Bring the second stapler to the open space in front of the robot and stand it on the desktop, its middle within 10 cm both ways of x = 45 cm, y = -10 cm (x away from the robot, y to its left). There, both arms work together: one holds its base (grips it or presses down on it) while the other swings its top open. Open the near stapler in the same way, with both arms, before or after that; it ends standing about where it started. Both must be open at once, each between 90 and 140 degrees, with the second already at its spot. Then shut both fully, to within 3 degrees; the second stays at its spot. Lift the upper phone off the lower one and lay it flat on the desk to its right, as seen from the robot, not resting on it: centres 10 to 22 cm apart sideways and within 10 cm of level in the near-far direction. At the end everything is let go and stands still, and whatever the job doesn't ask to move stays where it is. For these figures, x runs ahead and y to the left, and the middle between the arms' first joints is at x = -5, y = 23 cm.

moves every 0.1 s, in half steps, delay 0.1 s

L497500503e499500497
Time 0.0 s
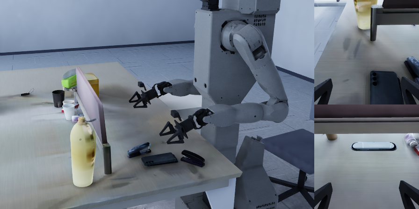C520 R461685753412535467465501594089e612674803 L505687637413538468466501594089e653673695

L486508514504498501500e494504494
L473510529506494502500e488506485
L458514547508494501500e482512474
L455518556511494500500e475514468
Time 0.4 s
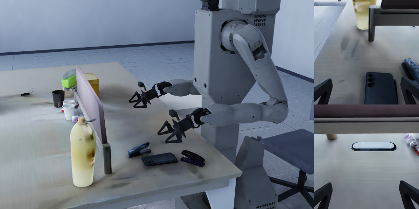C520 R461685753412535467465501594089e612674803 L502688641414538466463499593089e652674694

L456524563509492499500e474514461
L460530571508490494500e472514458
L468538578508492490500e469514455
L477540577507492487500e469512455
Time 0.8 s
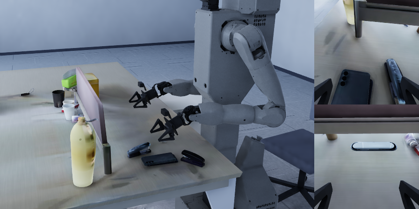C520 R461685753412535467465501594089e612674803 L494692656417542463457494590089e648676687

L489542573505492487500e471510456
L501546568502494484500e475508457
L510544556499494485500e478506460
L512540543499496485500e480504465
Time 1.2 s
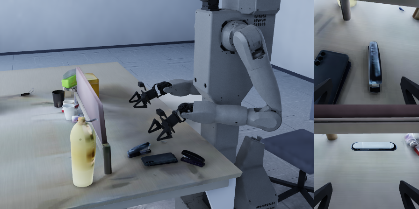C520 R461685753412535467465501594089e612674803 L493700672423550460452496588089e642678680

L513534530498496487500e486502474
L509522516498498493500e492502482
L503512503e497500490
L503508497
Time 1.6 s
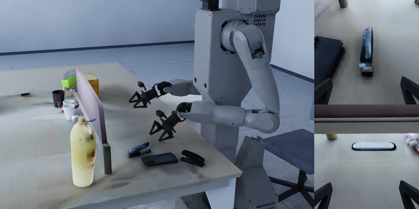C520 R461685753412535467465501594089e612674803 L495705678427554458450500587089e640679675

L503506497
L503506499
L503506499
L503508499
L500506500
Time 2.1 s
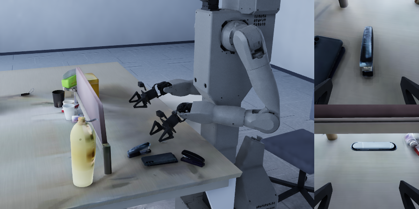C520 R461685753412535467465501594089e612674803 L495705678427555458450500587089e640678675

L500504500
hold
hold
hold
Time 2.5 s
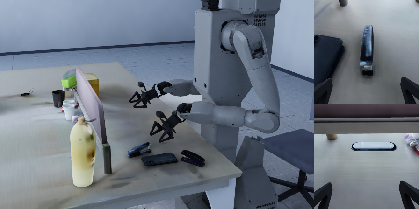C520 R461685753412535467465501594089e612674803 L495706678428555458450500587089e640679675

L492512497500500500489
L486524493500500500489
L472544488499500497470e484508545
L463554485501502498477e476510555
L468554489501498498479
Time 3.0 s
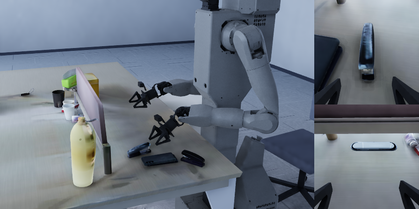C520 R461685753412535467465501594089e612674803 L491711674427554458450500587059e638679676

L476552502503500499493
L482536498e484504528
L484526490e489502532
L493516495
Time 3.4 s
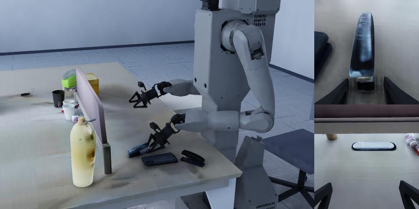C520 R461685753412535467465501594089e612674803 L487721672428556459451501587045e634681682

L497512509
L500506506500502500460
L501504503500500500460e501500515
L501502503500500500469e501500515
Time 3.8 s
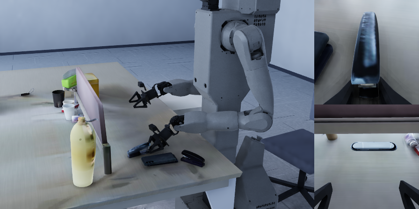C520 R461685753412535467465501594089e612674803 L486722672428555459450500587027e633681684

L500502506500500500479
L503502503501500498479
L502500501500500500479
L500490500
L500478500
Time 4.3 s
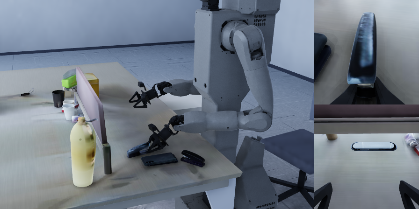C520 R461685753412535467465501594089e612674803 L485722673428555459450500587022e632681686

L496460499
L489444496e496500528
L487448493e495500532
L490458499
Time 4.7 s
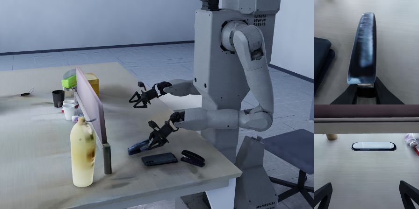C520 R461685753412535467465501594089e612674803 L486716672428556459451501587022e633681687

L495478502
L496488499
L496492499
L496494499
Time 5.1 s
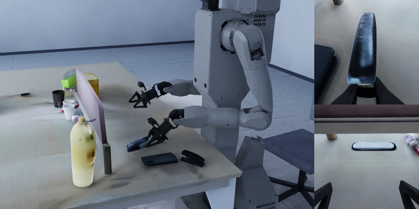C520 R461685753412535467465501594089e612674803 L485713672428556459451500587022e632681690

L498494499
L498496499
L498496499
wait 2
R499502504501496498500 L498498506500504500490
R495502509503490499500 L495498509500508500490
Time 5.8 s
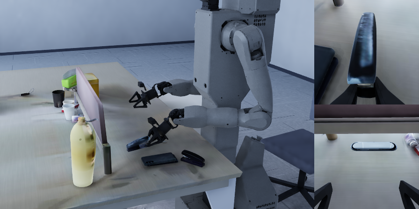C520 R461685753413535467465501594089e612674804 L485712672428556459451500587022e633681689

R489506519505478498500 L491496520500520500490
R483510534510472495500 L485494529498530499490
R478514545515466495492 L480490531498540499490
R476510536512466496492 L477488534498544499490
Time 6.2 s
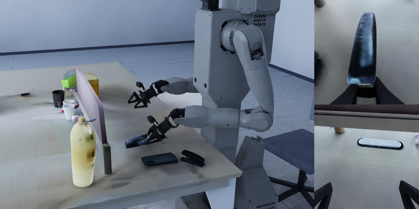C520 R460687756420539454450500587087e607673814 L483712679422557472465499594022e633681684

R482508527510474497495 L484490515497526501490
R480508533511474498500 L484490515497526501490
R483508530510470497500 L480492533500538500490
R485508524508476496500 L482492526500530500490
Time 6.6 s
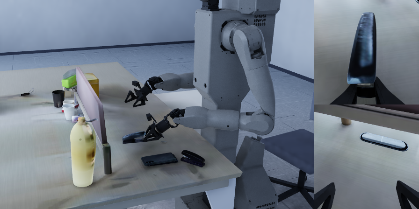C520 R457689762432545442434497575081e596670830 L480711686418557491489499599022e631680672

R480508533510474497491 L479492512496524501490
R480508533510468497491 L477496528496534501490
R481508529510476497495 L482496534499530502490
R477506534511474498500 L477496517497526501490
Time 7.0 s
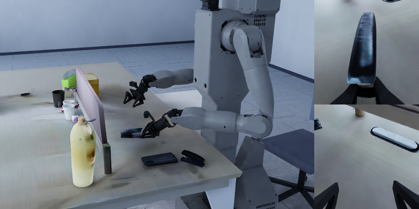C520 R455692767446550432420496560071e585665843 L477710695418556511513499599022e626679660

R479508535508466496500 L472498524497534501490
R476510543512458496492 L468496548497548501490
R466512554517462495492 L465492539497544503490
R466504547514462496491 L461490537497544503490
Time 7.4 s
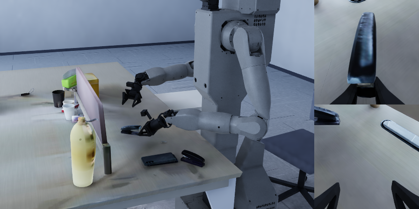C520 R453694773466556424408496539066e572658854 L474711705425557533539498592022e616677649

R466502541511464498495 L462492535497542503490
R476508525510468497494 L457492542499544504490
R479510516510472497500 L457492548499544502490
R487510495507478498500 L454492552497544501490
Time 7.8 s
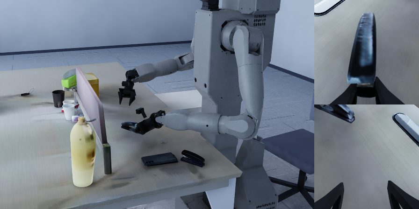C520 R449696780487562423401498514057e556650861 L469711715439557555566499575022e601674640

R489510483506482500500 L449486560499544504490
R493510472504484499500 L447490570501544504490
R493504483502490501500 L459492545501526503490
R492504480502492501500 L457496548501526503490
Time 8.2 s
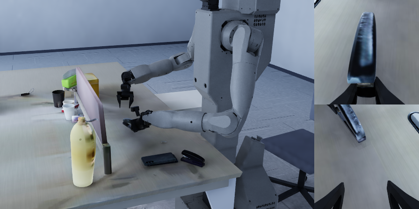C520 R449699776499565424400499501056e548649860 L463712728458558570586500551022e582670639

R499510474502490501500 L456510569502538501490
R501516468503488499500 L450534586498546499490
R500508470501490498500 L439516589501538503490
R495506477502494501500 L444508584506534502490
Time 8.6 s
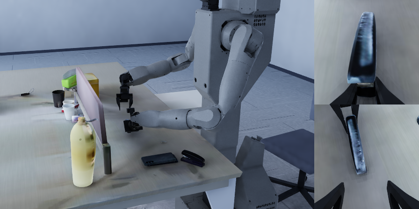C520 R449702771505566425400500494056e544650857 L458719741479559578596499527022e564667647

R496504486 L459516555503520503490
R497502490500498500500 L474524531502510501490
R499502496 L490518511
L495520496
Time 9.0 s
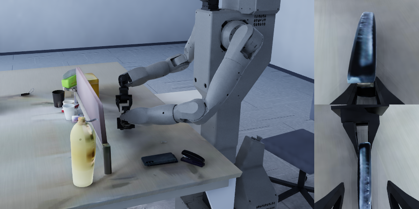C520 R449702769506567426400500492056e542651856 L451721753489556582599501512022e551663659

L498514493
L498508493
L500510489
L500510489
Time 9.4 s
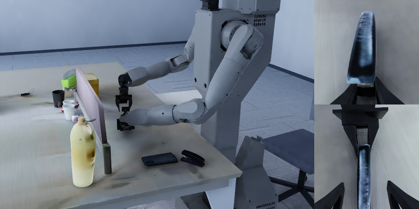C520 R449702769506567426400500492056e542651855 L451722753490555583599501511022e550663660

L499510491
L499510491
L499508491
L500506494
L499504497
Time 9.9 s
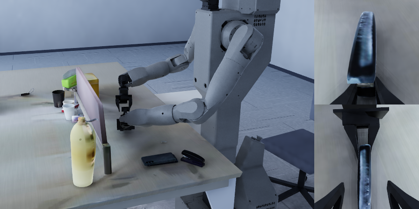C520 R449703769506567426400500492056e542651855 L451722753490554583599500512022e550663661

L499504497
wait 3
R500508489
R500516481
R503528461500500500495
R505538449500500500495
R503536450
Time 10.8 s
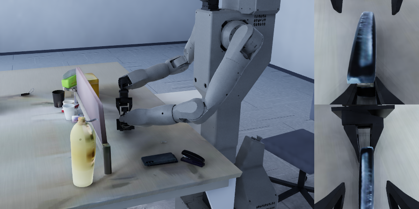C520 R450707764507567426400500491053e542654852 L450722753490555583599500512022e550663661

R503532463
R499524478
R498520487
R496510492
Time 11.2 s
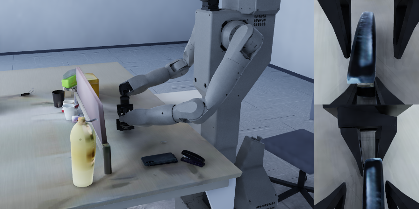C520 R452714757508567426400502490051e541658847 L450722752490555583599500512022e550663661

R496506494
R497502497500500500473
R496500499500500500473
R498500499500500500485
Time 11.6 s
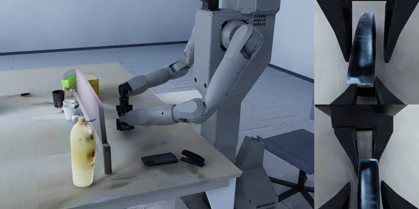C520 R450715756507567426400500491033e541659846 L450722752490555583599500512022e550663661

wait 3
R503494503498500499500
R503486503494500500500
R503472510490500499500
R501460515486500497500
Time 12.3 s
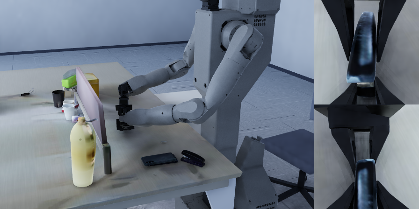C520 R449714756506565425400500492027e541659846 L450722752490555583599500512022e550663661

R501450526484500498507
R501446534481500500500
R500448549479498499500
R499456557478498496500
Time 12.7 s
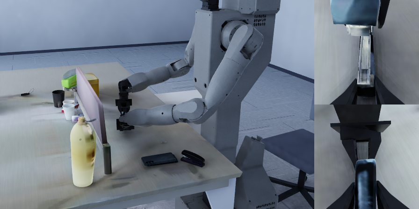C520 R449704761507555417400500492027e544657849 L450722752490555583599500512022e550663661

R499468570478498496500
R497478575479500499500
R497492575479500499500
R496502577481498500500
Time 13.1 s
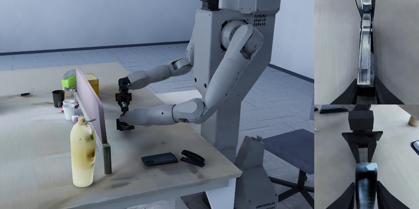C520 R448697772508539408400500492028e546656852 L450722753490555583599501512022e550663661

R496516571484498498500
R496524564484500498500
R496528552486500497500
R496528541490502499500
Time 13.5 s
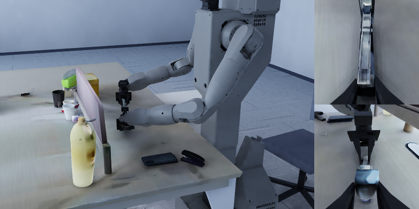C520 R447698785509526404400500491028e546656851 L450722753490555583599501512022e550663661

R496524528494500500500e487490506
R496522522496500501500e485484512
R495514520
R497510514
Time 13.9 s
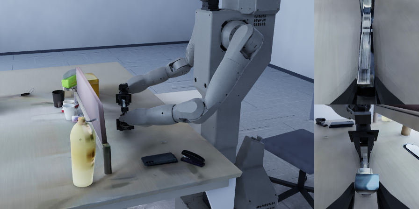C520 R446701789509518402400500491028e544656850 L450722753489555583599501512022e550663661

R499508510
R499508508
R499506508
R499506508
R499506508
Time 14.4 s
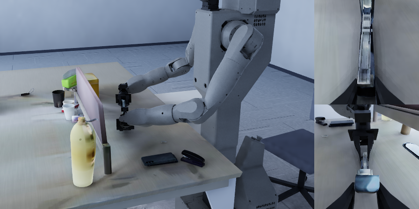C520 R446701790509519402400500491028e544656850 L450722753489555583599501512022e550663661

R500504506
R501504504
R501502504
hold
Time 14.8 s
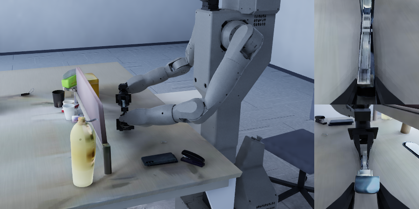C520 R446701790508519402400500491028e544656851 L450722753489555583599501512022e550663661

hold
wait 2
R500500500500500500528 L500500500500500500525
R500500500501500498528 L500500500500500500525
R498494495499502497519 L500500500499500502522
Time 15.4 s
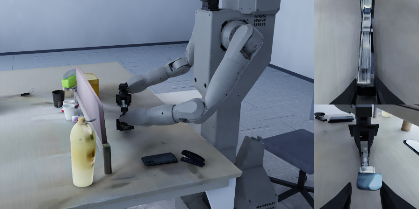C520 R446703791509522403400499491045e544656851 L451722752491555583599499512032e550663661

R496490492 L493500502499498504505
R498494495 L494498504
R499498496 L494500504
R499498497 L494500504
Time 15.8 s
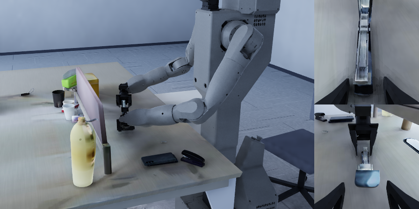C520 R446703792508521403400500491055e544655851 L451722752491555583599499511044e550663660

R497486501 L496490499
R498474506502498501500 L497482490
R500450517504494501500 L499460474499500504508
R496430528508492503500e491444556 L504440465501500504507
R505430510509492503500e493438561 L514424454502498505508
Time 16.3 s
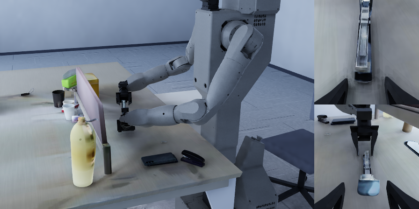C520 R447697792511522403401501489055e544653855 L452720747490557581599498513049e552663655

R514438490513492505500 L527424448502496505505
R539464444509490503500 L547434440501492503500
R535494451504494501500 L541466464501494503500
R548508432504492499500 L552472461502492501500
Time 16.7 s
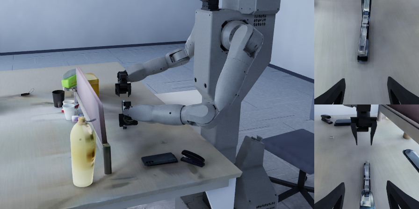C520 R448685788514529405401497485055e544644863 L456707734486558580598500518055e560662641

R550508414506494500500 L561464454500486500500
R537498432504494501500 L552460478503494503500
R541496426502492501500 L550470456501490503500
R544504412506494500500 L560474439499484502500
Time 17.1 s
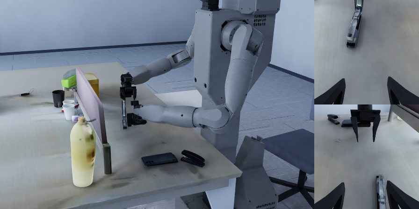C520 R458687775519532407402499480055e546645863 L466704725480559578597499526055e574662630

R555496388508494503500 L585462439501486503500
R566494379505490504500 L592486427498484499500
R569502389505490504500 L590498422498482499500
R570506398505492504500 L590496426500482500500
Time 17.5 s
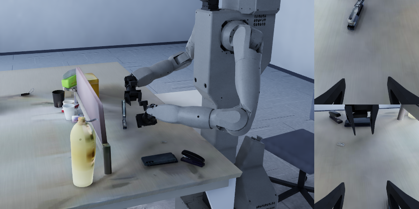C520 R469688755522538410403500476055e547648860 L480699710470561574593500538055e592659618

R574508399506494502500 L589496428500482500500
R578510400504492501500 L589496430500484500500
R578512400503492503500 L591496430500484500500e602438445
R576512400505494504500 L589496430498484499500e598428446
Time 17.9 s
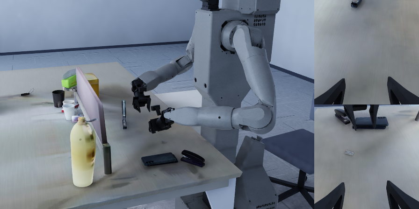C520 R484692736526543414404500471055e549654855 L496700693461563568586499550055e613652608

R546502438 L557492459500490500500
R546500438501494503500 L556492456500490500500
R524500462 L537490479503492503500
R538504441503498503500 L549486469503492503500
